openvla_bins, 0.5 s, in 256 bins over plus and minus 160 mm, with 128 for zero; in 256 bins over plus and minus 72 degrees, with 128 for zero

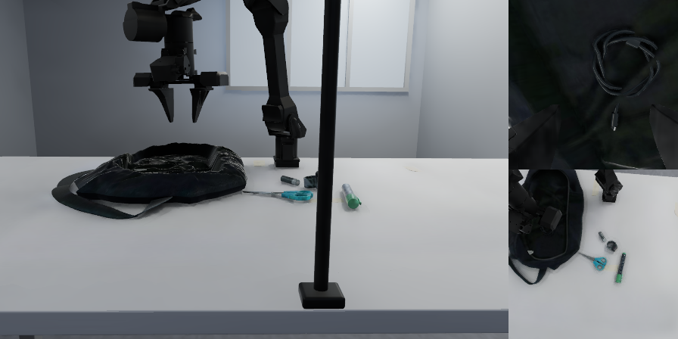R -147 -108 868, 1 98 21, -96 -5 27, 48. Camera 203, 1 -98 -19

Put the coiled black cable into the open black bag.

done
